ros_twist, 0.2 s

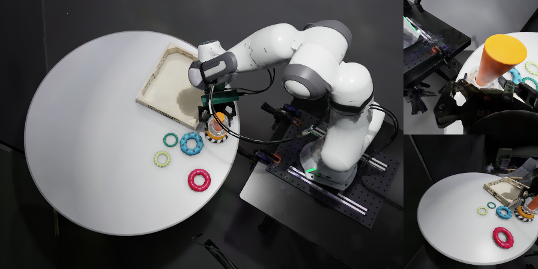R 401 100 78, -48 53 -70, 75 66 0, 85. Camera 237 503 1419, 15 -25 -96, -86 -52 0

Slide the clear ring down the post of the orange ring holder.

twist: {linear: {x: 0.001, y: 0.003, z: -0.004}, angular: {x: 0.00, y: 0.00, z: 0.00}}
gripper: {position: 0.070}
